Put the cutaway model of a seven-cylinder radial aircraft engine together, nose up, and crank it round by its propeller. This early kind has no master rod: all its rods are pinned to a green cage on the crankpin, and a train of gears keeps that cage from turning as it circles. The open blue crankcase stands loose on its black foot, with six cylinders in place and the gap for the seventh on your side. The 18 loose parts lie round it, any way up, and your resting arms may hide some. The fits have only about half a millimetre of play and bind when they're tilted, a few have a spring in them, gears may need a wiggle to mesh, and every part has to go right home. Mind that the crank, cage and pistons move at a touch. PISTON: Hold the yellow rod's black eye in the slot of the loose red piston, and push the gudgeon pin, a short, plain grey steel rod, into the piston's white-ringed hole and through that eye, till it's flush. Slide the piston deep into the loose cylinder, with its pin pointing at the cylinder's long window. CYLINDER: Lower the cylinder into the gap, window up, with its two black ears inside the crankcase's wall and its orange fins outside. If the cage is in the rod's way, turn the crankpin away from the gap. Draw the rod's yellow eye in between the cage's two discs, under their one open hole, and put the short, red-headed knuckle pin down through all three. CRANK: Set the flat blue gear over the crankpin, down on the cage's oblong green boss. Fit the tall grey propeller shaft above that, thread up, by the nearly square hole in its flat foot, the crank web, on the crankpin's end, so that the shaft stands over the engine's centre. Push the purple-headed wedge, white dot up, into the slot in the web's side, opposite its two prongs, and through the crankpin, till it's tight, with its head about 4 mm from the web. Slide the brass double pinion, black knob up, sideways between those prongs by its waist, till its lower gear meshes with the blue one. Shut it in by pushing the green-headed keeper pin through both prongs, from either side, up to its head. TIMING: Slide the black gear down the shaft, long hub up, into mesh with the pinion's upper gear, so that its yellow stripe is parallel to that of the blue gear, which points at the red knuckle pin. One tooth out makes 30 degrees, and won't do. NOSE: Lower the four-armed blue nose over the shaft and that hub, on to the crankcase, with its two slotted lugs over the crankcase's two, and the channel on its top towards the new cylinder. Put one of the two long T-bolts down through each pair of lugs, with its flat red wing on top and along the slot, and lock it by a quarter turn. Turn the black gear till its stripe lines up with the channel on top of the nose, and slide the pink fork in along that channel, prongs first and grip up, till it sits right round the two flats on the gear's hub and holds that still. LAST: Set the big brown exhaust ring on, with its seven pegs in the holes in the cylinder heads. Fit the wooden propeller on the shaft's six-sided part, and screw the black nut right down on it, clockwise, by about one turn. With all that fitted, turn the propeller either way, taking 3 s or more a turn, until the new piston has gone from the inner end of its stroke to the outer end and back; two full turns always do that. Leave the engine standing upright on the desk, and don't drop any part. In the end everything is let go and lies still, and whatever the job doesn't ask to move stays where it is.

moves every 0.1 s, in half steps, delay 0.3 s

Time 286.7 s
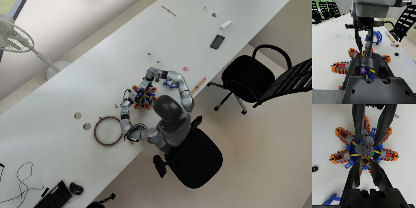C572 R478781368471587460418499557020e533730367 L475773362568526568571498430024e453744288

R503494506 L496494496
R503490506 L491494492
R503488506 L488494489
R500486506 L493494487
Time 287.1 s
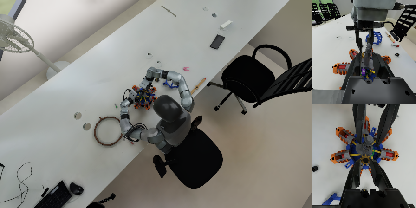C572 R479780369471587460418499557020e534730367 L474772363568526569572499430024e453744288

R499486504 L493496487
R499486504 L494496489
R499488504 L497496492
R499488504 L497498492
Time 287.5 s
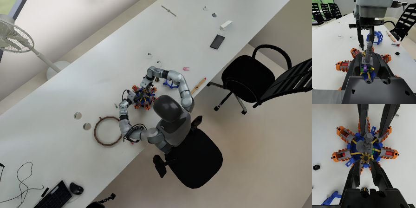C572 R480779369472587460418500557020e534729367 L472772361567527569572500430024e453743287

R499488504 L498498490
R499488504 L497498492
R500488503 L497498492
R499488504 L497498492
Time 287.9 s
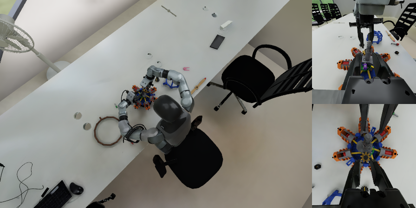C572 R480778370472587460418500557020e534729367 L470771360567527569572501430024e452743286

R499486504e499482501 L496500490
R497488503e497482500 L497500492
R503492503 L497500492
R504496504 L497498492
